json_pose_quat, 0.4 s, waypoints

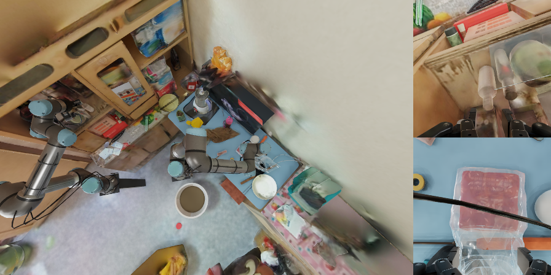R 13 -938 113, 2 -3 -100, 64 -77 4, 75. L 515 233 479, 53 11 -84, -20 98 0, 36. Camera -124 -517 1425, 26 -5 -96, -19 -98 0
{"right": {"position": [0.013, -0.938, 0.113], "rotation": [0.017, 0.940, 0.341, 0.004], "gripper": 0.075}, "left": {"position": [0.515, 0.233, 0.479], "rotation": [0.280, -0.096, 0.955, 0.029], "gripper": 0.036}}

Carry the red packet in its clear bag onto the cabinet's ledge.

{"right": {"position": [0.009, -0.943, 0.110], "rotation": [0.020, 0.942, 0.334, 0.002]}, "left": {"position": [0.519, 0.233, 0.478], "rotation": [0.280, -0.099, 0.954, 0.029]}}
